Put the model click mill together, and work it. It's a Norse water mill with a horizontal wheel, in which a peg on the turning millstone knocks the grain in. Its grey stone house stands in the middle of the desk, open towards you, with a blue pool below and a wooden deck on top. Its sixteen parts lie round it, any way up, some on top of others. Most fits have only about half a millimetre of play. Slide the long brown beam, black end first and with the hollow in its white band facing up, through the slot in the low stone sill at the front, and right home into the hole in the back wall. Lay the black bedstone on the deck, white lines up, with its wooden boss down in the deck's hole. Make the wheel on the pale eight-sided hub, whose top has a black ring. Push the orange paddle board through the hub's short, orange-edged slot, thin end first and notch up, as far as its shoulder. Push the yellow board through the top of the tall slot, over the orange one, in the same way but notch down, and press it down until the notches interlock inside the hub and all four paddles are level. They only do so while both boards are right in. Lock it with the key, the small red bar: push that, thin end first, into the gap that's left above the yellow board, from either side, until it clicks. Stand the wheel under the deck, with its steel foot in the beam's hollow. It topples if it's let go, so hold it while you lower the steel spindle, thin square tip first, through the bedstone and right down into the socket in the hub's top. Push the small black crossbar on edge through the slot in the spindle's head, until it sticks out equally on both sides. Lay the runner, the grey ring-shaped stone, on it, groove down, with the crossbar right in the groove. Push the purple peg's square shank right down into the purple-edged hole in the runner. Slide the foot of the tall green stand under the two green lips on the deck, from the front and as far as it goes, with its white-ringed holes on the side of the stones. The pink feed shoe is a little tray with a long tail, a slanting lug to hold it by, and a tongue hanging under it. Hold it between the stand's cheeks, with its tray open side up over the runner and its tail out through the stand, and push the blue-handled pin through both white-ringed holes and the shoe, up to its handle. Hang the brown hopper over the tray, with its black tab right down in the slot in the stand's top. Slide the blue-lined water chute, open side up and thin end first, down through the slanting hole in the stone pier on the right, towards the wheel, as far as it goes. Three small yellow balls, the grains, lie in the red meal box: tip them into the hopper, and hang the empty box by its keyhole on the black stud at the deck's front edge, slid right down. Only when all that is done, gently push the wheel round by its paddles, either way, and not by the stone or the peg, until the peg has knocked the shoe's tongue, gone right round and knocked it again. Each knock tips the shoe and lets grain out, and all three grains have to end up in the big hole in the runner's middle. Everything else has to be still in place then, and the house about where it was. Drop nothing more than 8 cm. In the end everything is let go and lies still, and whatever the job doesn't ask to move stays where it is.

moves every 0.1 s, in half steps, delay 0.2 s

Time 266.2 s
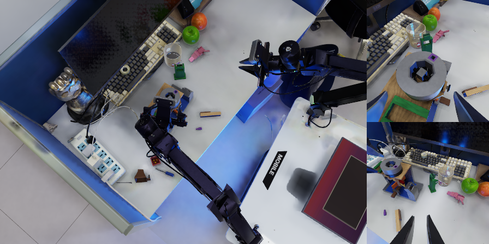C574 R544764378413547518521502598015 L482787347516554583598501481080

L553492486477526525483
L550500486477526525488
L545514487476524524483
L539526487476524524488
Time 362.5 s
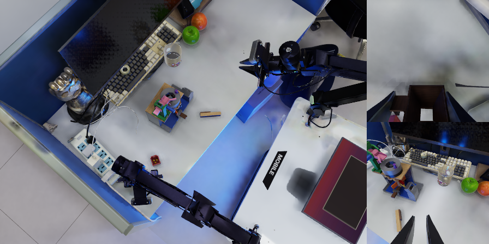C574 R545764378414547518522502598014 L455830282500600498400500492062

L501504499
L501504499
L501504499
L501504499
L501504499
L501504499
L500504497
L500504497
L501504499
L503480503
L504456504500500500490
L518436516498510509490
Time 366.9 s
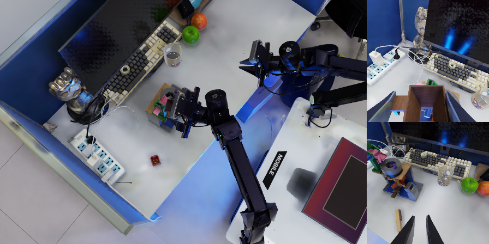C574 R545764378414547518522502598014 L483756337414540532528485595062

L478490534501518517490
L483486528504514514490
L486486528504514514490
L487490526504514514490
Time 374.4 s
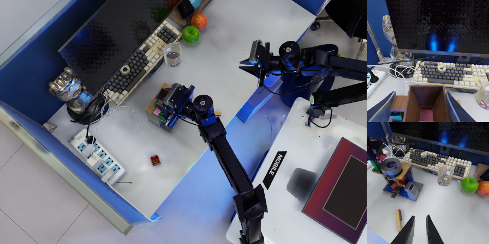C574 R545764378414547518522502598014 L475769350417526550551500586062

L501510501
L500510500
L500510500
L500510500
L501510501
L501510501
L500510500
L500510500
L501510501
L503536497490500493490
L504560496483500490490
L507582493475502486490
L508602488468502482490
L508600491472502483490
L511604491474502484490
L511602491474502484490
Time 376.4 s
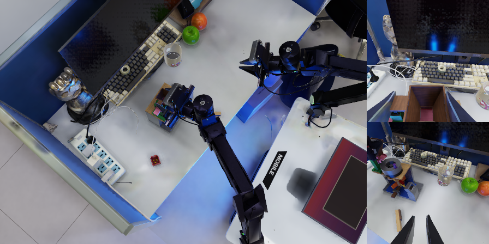C574 R545764378414547518522502598014 L475769350417526549551500586062

L506550497487502491490
L503530500493502493490
L501510501499502499490
L501514501
L501518501
L501518501
L501518501
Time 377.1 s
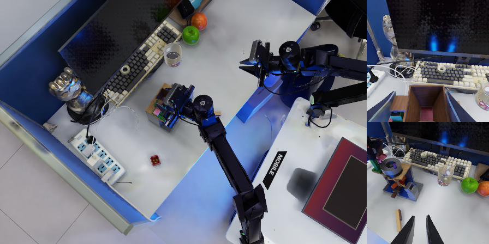C574 R545764378414547518522502598014 L475769350417526549551499586062

L501518501
L501518501
L501518501
L503518503496502496490
L501518501496500496490
L501518501
L501518501
L501518501
L500518500
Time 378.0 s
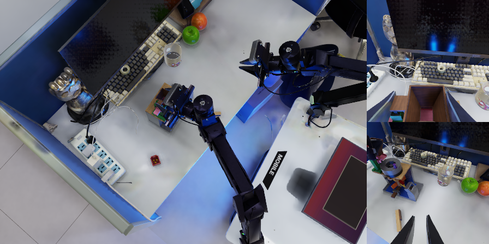C574 R545764378414547518522502598014 L475769350417526549551499586062

L503548497485502492490
L507578493478502485490
L508578494478504485490
L511602491469504480490
L513628485462506476490
L513626485464504478490
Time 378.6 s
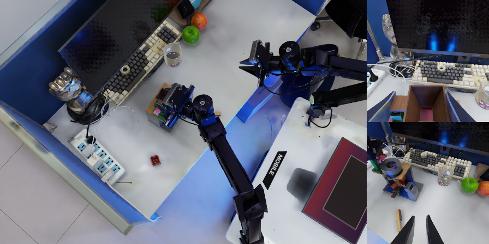C574 R545764378414547518522502598014 L475769350417527549551499586062

L515622484465504479490
L513626482465504479490
L513630485465504479490
L513630485465504479490
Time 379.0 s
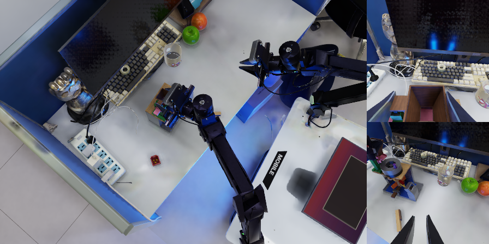C574 R545764378414547518522502598014 L475770350417528549551500586062

L513628485465504479490
L513628485465504479490
L512628484465504479490
L509596490474504484490
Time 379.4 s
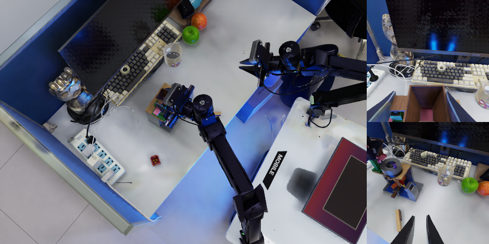C574 R545764378414547518522502598014 L475769350417527549551499586062

L505562494483502490490
L503534497491502495490
L500508500500502497490
L501512501
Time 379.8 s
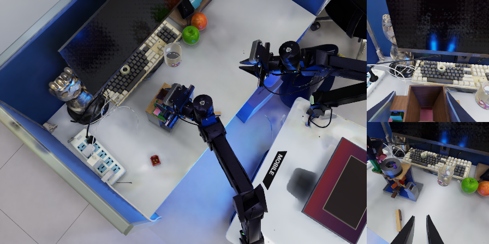C574 R545764378414547518522502598014 L475769350417526549551499586062

L501518501
L500518500
L500518500
L501520501
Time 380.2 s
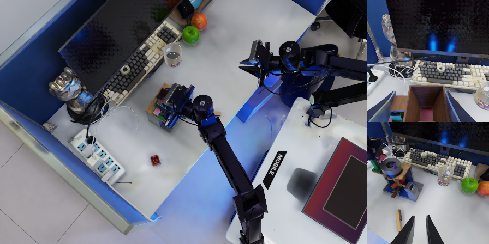C574 R545764378414547518522502598014 L475769350417526550551498586062

L501518501
L500518500
L500520500
L501520501
L501518501
L500518500
L500518500
L500520500
L504550496485502492490
L505580491477502487490
L508594488472504483490
L512620484462504479490
L516646479453504474490
L516642479455504475490
L516650477453504474490
L516648477455504475490
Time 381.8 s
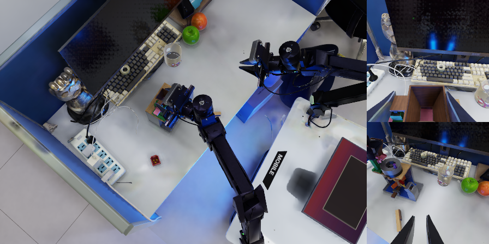C574 R545764378414547518522502598014 L475770350418528550552499586062

L516646477456504474490
L516646477456504474490
L517646475458504475490
L517646475458504475490
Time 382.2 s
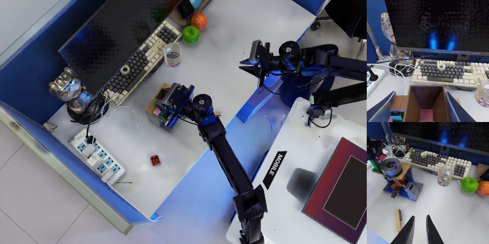C574 R545764378414547518522502598014 L475770350418529550552500586062

L516646477458504475490
L516646477458504475490
L516646477458504475490
L516646477458504475490
L516646477458504475490
L516646477458504475490
L516646477458504475490
L516646477458504475490
L500500500500500500490
hold
L500522500
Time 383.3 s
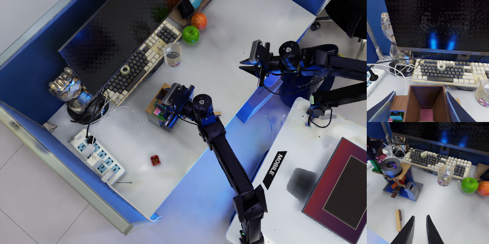C574 R545764378414547518522502598014 L475770350418528550552500586062

L500522500494500497490
L500522500494500497514
L500522500494500497510
L500522500494500497507
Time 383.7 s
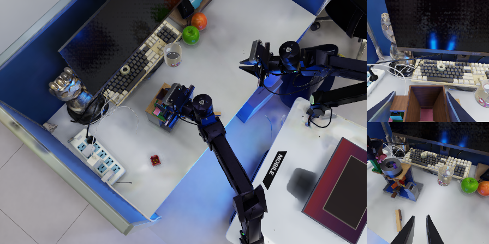C574 R545764378414547518522502598014 L475770350418528550552500586063

L497522494494498497500
L497522494494498497500
L497522494494498497500
L497522494494498497500
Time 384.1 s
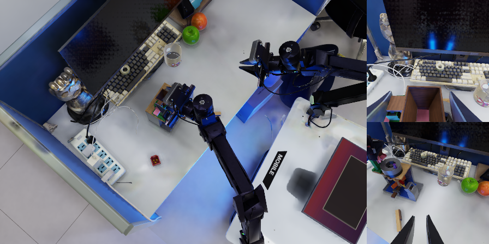C574 R545764378414547518522502598014 L476769351418528551552499585071

L497522494493498496500
L497516494493498496500
L498508496493498496500
L500506500494498497500
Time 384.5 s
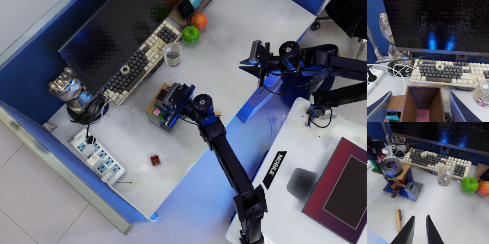C574 R545764378414547518522502598014 L476769351419528551553499585071

L502504504
L503504508
L503506511
L505506513
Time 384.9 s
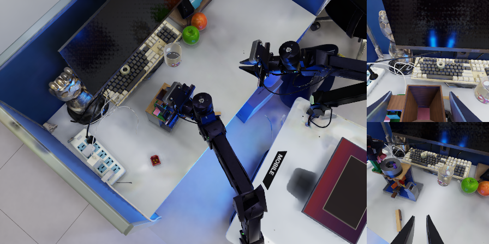C574 R545764378414547518522502598014 L476770351419531549552501585071

L506506511
L506504511
L506504511
L506504508
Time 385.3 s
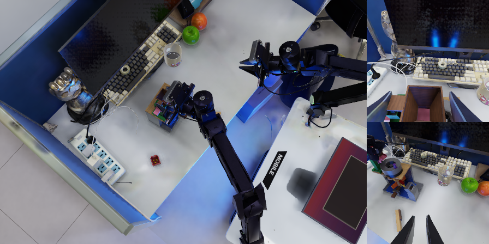C574 R545764378414547518522502598014 L476770351417531547550502586071

L508504510
L506504511
L506504511
L505504507
L505506507
L505506507
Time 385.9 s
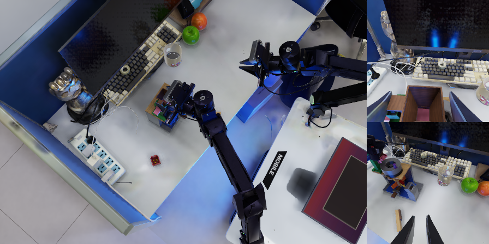C574 R545764378414547518522502598014 L476770351417531547550502586071

L505504507
L505504507
L505506507
L505506507
L505504507
L505504507
L505506507
L502504504501502499514
L499502501501502499514
L497502500501502499507
L496504496
L497498497
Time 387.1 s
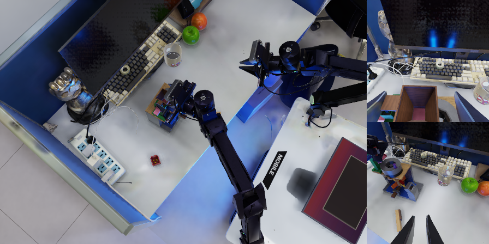C574 R545764378414547518522502598014 L477770352418531549552501586084

L497492497
L497488497
L496482496
L494482495
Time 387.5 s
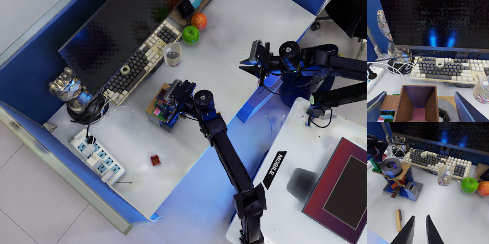C574 R545764378414547518522502598014 L477770352419532549552501585084

L494482495
L493482496
L491482495
L491482495
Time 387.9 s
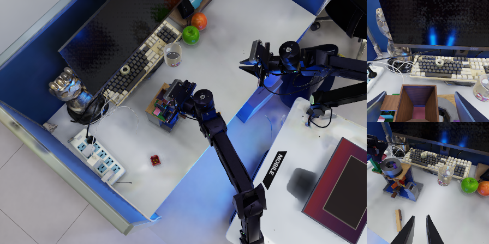C574 R545764378414547518522502598014 L477770352420534549552502585084

L493482496
L496484496
L496486499
L497486500
L497486500
L497486500
L497488500
L499488501
L500492500
L500494500
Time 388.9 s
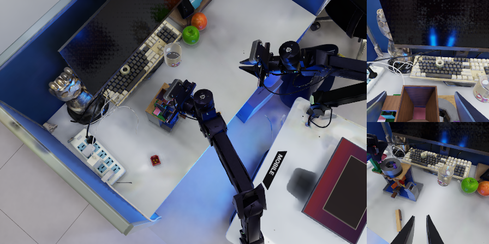C574 R545764378414547518522502598014 L477769352419533549552501585084

hold
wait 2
L499492499
L499484499
L507486501
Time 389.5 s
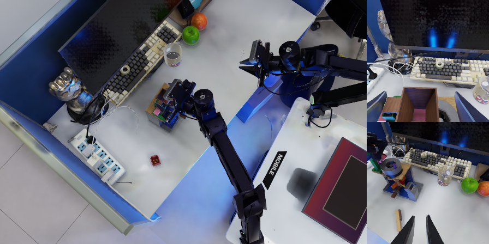C574 R545764378414547518522502598014 L476769352419532549552501586084

L513494501
L511500499
L516500503
L516502503
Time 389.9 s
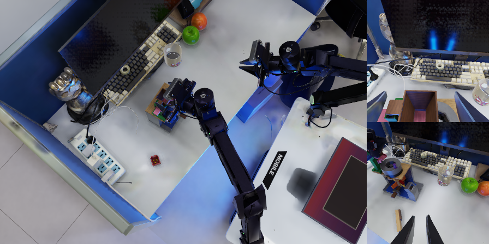C574 R545764378414547518522502598014 L477767352418532549551501586084

L514502502
L508502500
L503504497
L503504497
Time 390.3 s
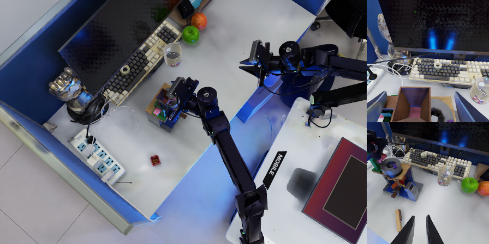C574 R545764378414547518522502598014 L479766353419531549552501586084

L503504497
L501502499
hold
hold
hold
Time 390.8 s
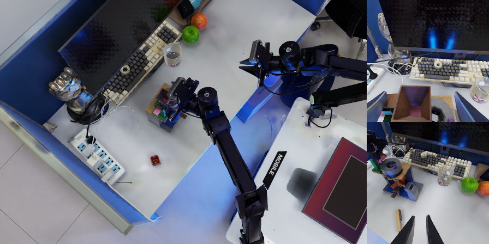C574 R545764378414547518522502598014 L479767353419532549552501586084

hold
L501504501
L500508503
L500514503
L502518504499502499500
L501528501497502497500
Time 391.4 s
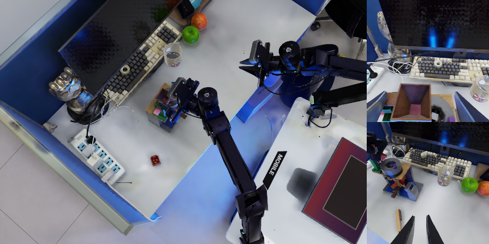C574 R545764378414547518522502598014 L479768353419533548552502586084

L501536501493502496500
L501540501491502495500
L503548500488502492500
L503546500488502492500
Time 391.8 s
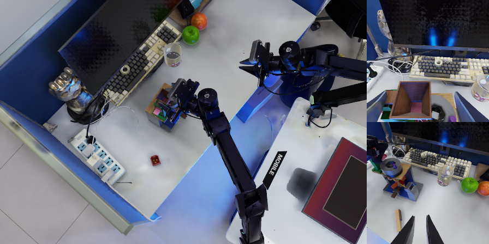C574 R545764378414547518522502598014 L479769353419532548551502586084

L503546500490502493500
L501524501493502496500
L499504501497502500500
L499490501499500501500
L499478501
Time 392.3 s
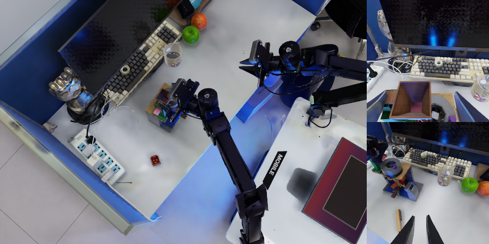C574 R545764378414547518522502598014 L479769353418532548551502586084

L499482501
L499494501
hold
hold
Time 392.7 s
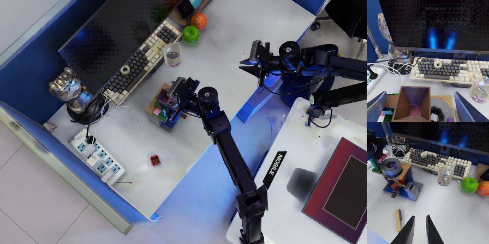C574 R545764378414547518522502598014 L479766353419532548552502586084

hold
hold
hold
hold
hold
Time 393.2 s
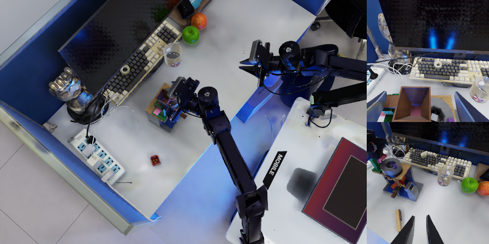C574 R545764378414547518522502598014 L479766353419532548552502586084

hold
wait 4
L517492491503500500500
L533482479
L543470474
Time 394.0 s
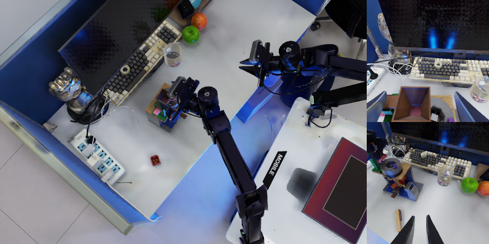C574 R545764378414547518522502598014 L480767353419533548552502586084

L542464471
R489526488499496489506 L533480452501502499500
R480552474499494477506 L525492434498504496500
R482558473497494476500 L517494440
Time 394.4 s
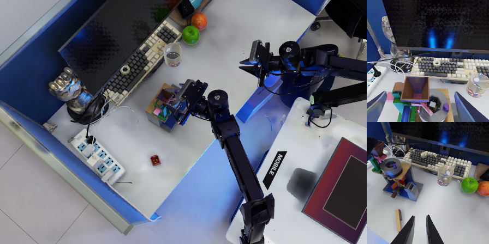C574 R544764378414548518522502598015 L487762348419532549552502585084

R486550479500494476506 L513496439500506497500
R485544481500494476506 L511504432498510496500
R486542482500494476500 L510498436498510496500
R489542482500494473506 L510498436498512496500
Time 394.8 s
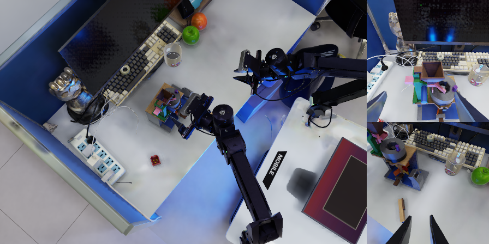C574 R540775373422561513517500599023 L491762335421534551555502584084

R489542482500494473506 L511506432497514494500
R492540485502494474500 L511506437497514494500
R492540485500494473500 L511504437497512494500
R491540483500492473500 L512506433495514493500
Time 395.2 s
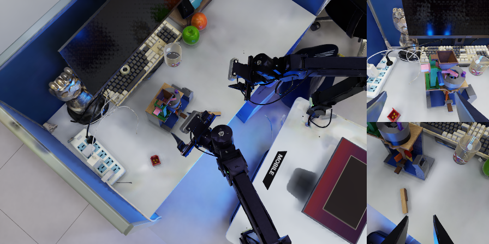C574 R538783369432573509512499599030 L492761322425537556560501580084

R494538483499492475500 L513508439495514493500
R495538482499492475500 L513508439495514493500
R493540480499492472500 L514512434495514493500
R496538480497492473500 L511510437497512494500
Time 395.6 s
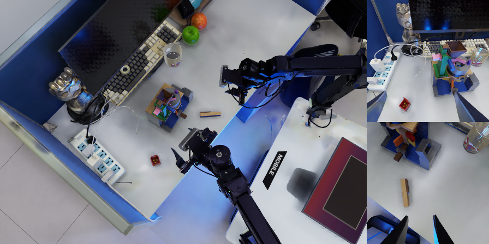C574 R535790366444583507508497600030 L493761308430540559565500576084

R496538480497492473500 L513510439497512494500
R495540479499492472500 L514510434497512494500
R496540480499492475500 L514508440497512494500
R496546478498492469500 L511508470497508497500
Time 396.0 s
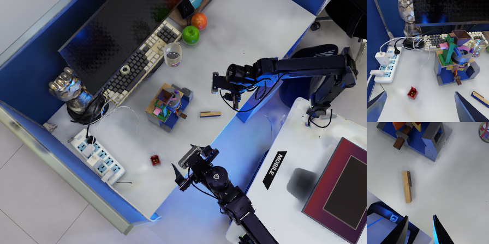C574 R533797363458591504503497600030 L494761295435543562569499572084

R492552474498490463500 L508510494497506497500
R493562469498488460500 L506510503
R499560472498490463500 L504506504
R502542480497492473500 L503506503
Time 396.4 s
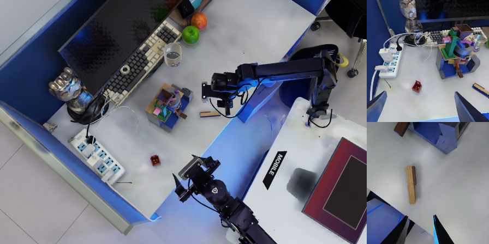C574 R529807359477597502497497600030 L495761288437545564571500570084

R503534484498494482500 L503506503
R504530487498496485500 L503504503
R504528487499496486500
R505522491499498489500
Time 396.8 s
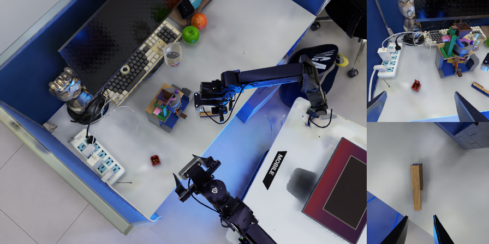C574 R527815355491600500493499600030 L496762289438545564572499570084

R505518491500498492500
R505516494500498492500
R505514494500498492500
R505514494500498492500
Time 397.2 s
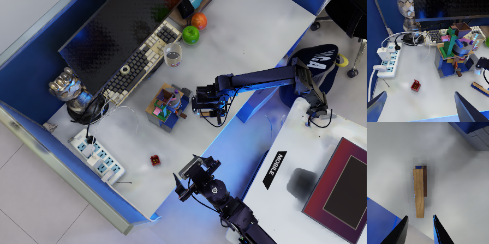C574 R527820354496600500492500600030 L496762289438545564572499570084

R507514493500498492500
R507510493498498493500
R508504497498498493500
R508500497
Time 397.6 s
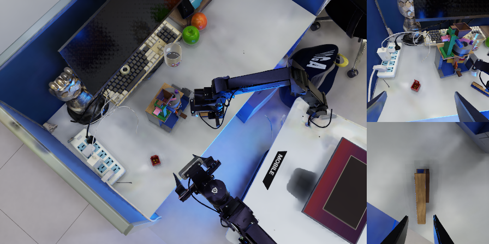C574 R526823353498600500491500600030 L496762289438545564572499570084

R510500498
R510500498
R510500498
R507500498
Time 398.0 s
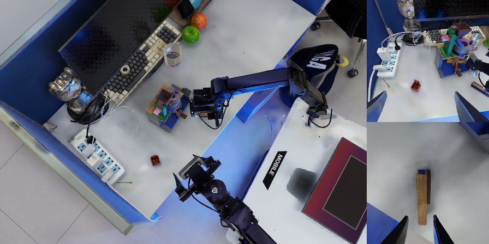C574 R526823353499600500491500600030 L496762289438545564572499570084

R504500498
hold
hold
hold
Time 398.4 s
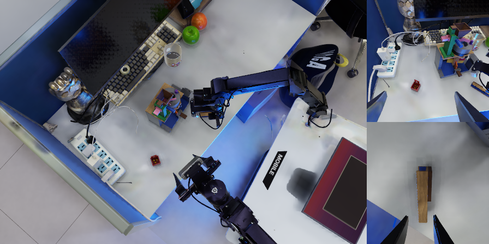C574 R527823352501600499490501600030 L496762289438545564572499570084

R500518503501502501500
R499530507
R498530509
R495524506
R497522503
